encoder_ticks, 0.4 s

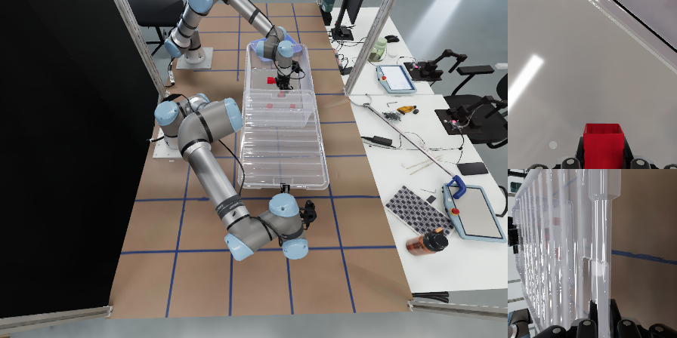R joints 32 -35 38 -37 -62 -72, 535 -747 179, 3 87 -49, -2 -49 -87, 13. L joints -117 -130 -79 -58 96 -65, 606 -49 49, 10 8 -99, 62 -79 0, 32. Camera 411 -1118 995, 0 49 -87, 100 -1 0
2411,1648,2479,1626,1341,1225,13,713,566,1155,1384,3144,1307,32

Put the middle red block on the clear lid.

2411,1648,2479,1626,1341,1225,0,674,644,1301,1157,3130,1455,0
